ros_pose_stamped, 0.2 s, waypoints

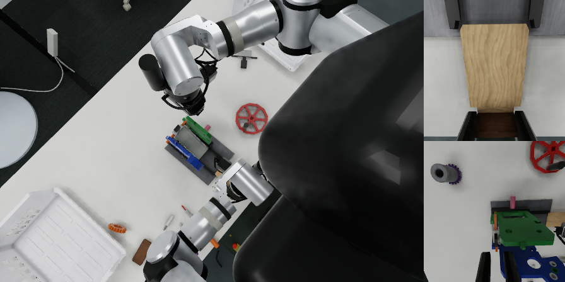R 391 -48 238, 1 0 -100, -100 -2 -1, 17. L 102 6 34, -4 0 -100, 2 -100 -1, 44. Camera 170 86 932, 13 -14 -98, -75 -66 0
right_pose: {position: {x: 0.3915, y: -0.0481, z: 0.2378}, orientation: {x: -0.715, y: 0.699, z: -0.003, w: 0.005}}
right_gripper: {position: 0.0169}
left_pose: {position: {x: 0.1024, y: 0.0061, z: 0.0339}, orientation: {x: -1.000, y: -0.008, z: 0.021, w: 0.002}}
left_gripper: {position: 0.0436}

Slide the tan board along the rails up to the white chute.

right_pose: {position: {x: 0.3916, y: -0.0486, z: 0.2373}, orientation: {x: -0.713, y: 0.701, z: -0.006, w: 0.006}}
right_gripper: {position: 0.0164}
left_pose: {position: {x: 0.1043, y: 0.0062, z: 0.0327}, orientation: {x: -1.000, y: -0.008, z: 0.017, w: 0.002}}
left_gripper: {position: 0.0000}
